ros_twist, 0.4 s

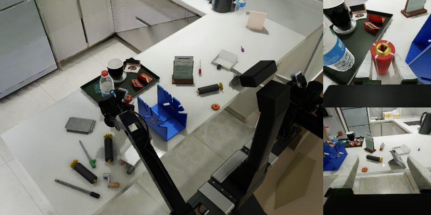R 137 -340 236, 100 -6 -3, -6 -100 -4, 99. L 583 97 81, 44 -83 -33, -89 -46 -1, 36. Camera -235 649 1148, 48 -45 -75, -69 -73 0

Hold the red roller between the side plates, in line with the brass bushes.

right_twist: {linear: {x: 0.121, y: -0.001, z: 0.195}, angular: {x: 0.02, y: 0.22, z: 0.01}}
right_gripper: {position: 0.060}
left_twist: {linear: {x: -0.005, y: -0.001, z: 0.206}, angular: {x: -0.03, y: 0.14, z: 0.02}}
left_gripper: {position: 0.022}
